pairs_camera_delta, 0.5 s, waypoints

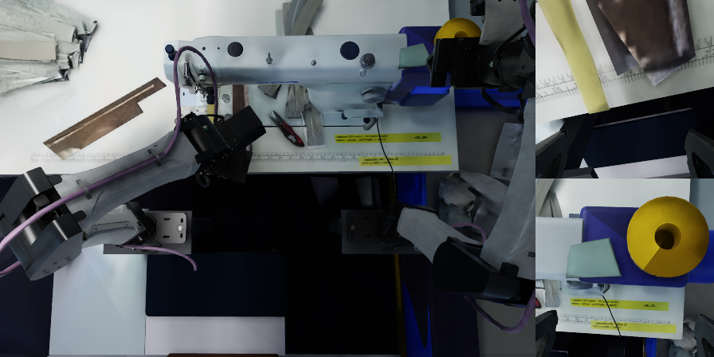R 313 -190 574, -1 -33 94, 100 -2 1, 90. L -102 -34 791, -2 8 100, 97 26 0, 76. Camera 853, -2 -11 -99

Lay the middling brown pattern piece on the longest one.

R: position x=+0 y=+0 z=+0 | L: position x=+35 y=-12 z=+6 rotation rx=-1.3 ry=+1.4 rz=-19.9 grip=-1
